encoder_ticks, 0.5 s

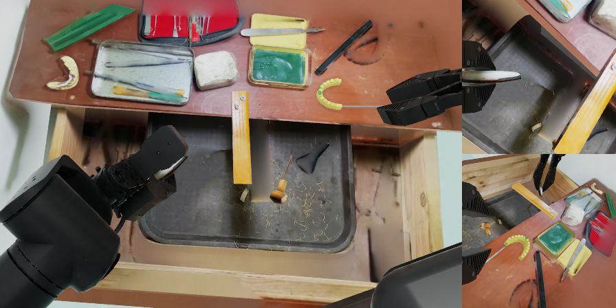R joints 22 -46 -25 -132 -106 84 -13, 247 -179 274, 11 66 -74, 43 -70 -56, 44. L joints -34 70 -64 -136 35 64 -19, 274 188 143, 10 -25 -96, -96 -29 -2, 18. Camera 213 135 1056, 6 -8 -100, -34 -94 5
2298,1521,1767,544,844,3007,1903,44,1665,2849,1324,504,2447,2778,1828,18

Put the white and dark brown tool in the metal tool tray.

2294,1483,2168,473,785,2703,1447,44,1374,2761,1166,610,2077,2612,1327,0
